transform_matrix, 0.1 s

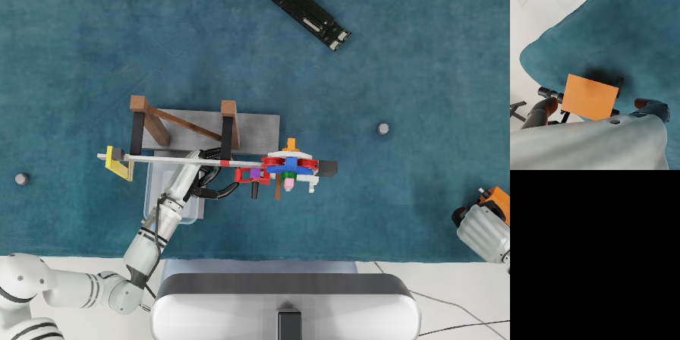R 310 -469 83, 27 -49 -83, 56 78 -28, 89, tips -1 80 132, -7 157 137, -14 82 80, -29 82 69, -48 84 66. L 389 48 182, -4 -100 4, 100 -4 -4, 26, tips -5 97 111, 14 119 137, 14 82 75, 29 81 63, 47 85 58. Camera 218 13 1135, 19 0 -98, 0 -100 0
right matrix: -0.786 0.558 0.266 0.310 0.389 0.781 -0.489 -0.469 -0.481 -0.281 -0.831 0.083; gripper: 0.089; thumb: -0.001 0.080 0.132; index: -0.007 0.157 0.137; middle: -0.014 0.082 0.080; ring: -0.029 0.082 0.069; little: -0.048 0.084 0.066
left matrix: -0.046 0.998 -0.039 0.389 -0.039 -0.041 -0.998 0.048 -0.998 -0.044 0.041 0.182; gripper: 0.026; thumb: -0.005 0.097 0.111; index: 0.014 0.119 0.137; middle: 0.014 0.082 0.075; ring: 0.029 0.081 0.063; little: 0.047 0.085 0.058

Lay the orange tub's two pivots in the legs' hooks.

right matrix: -0.785 0.561 0.264 0.316 0.393 0.779 -0.488 -0.487 -0.480 -0.279 -0.832 0.076; gripper: 0.096; index: -0.007 0.156 0.137
left matrix: -0.046 0.998 -0.039 0.389 -0.039 -0.041 -0.998 0.048 -0.998 -0.044 0.041 0.183; gripper: 0.010; index: 0.014 0.118 0.137
